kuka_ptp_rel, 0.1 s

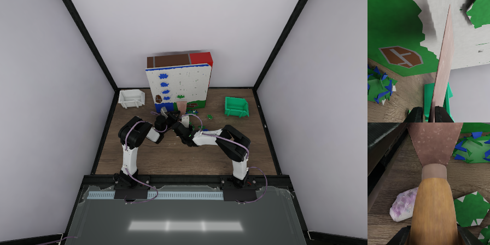R joints 55 110 60 5 38 35, 348 11 80, 81 10 -57, 9 -99 -4, 28. L joints -30 120 43 70 8 -77, 430 42 108, 79 -60 -11, -5 -25 97, 8. Camera -168 0 958, 52 1 -85, 0 -100 -1

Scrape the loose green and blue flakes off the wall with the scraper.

R: PTP_REL {A1 0.00, A2 -0.01, A3 -0.01, A4 -0.01, A5 0.00, A6 0.05}
R: GRIP(0.0)
L: GRIP(4.2)
